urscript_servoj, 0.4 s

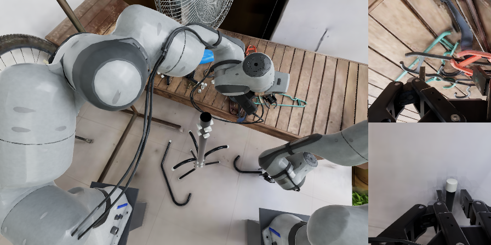R joints -35 81 14 -131 9 203 -136, 268 -350 21, -5 23 -97, -99 -13 2, 27. L joints -18 50 -30 -95 61 162 -34, 534 -239 403, 34 -35 -87, 78 62 6, 65. Camera 69 1 1067, 40 12 -91, 15 -99 -6
servoj([-0.6191, 1.4102, 0.2390, -2.2924, 0.1598, 3.5388, -2.3792]) # right
rq_move(176) # right
servoj([-0.3173, 0.8710, -0.5150, -1.6533, 1.0584, 2.8286, -0.6001]) # left
rq_move(67) # left

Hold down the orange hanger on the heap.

servoj([-0.6105, 1.3867, 0.2387, -2.3260, 0.1741, 3.5388, -2.3627]) # right
rq_move(175) # right
servoj([-0.3242, 0.8898, -0.5138, -1.6293, 1.0571, 2.8235, -0.5952]) # left
rq_move(65) # left
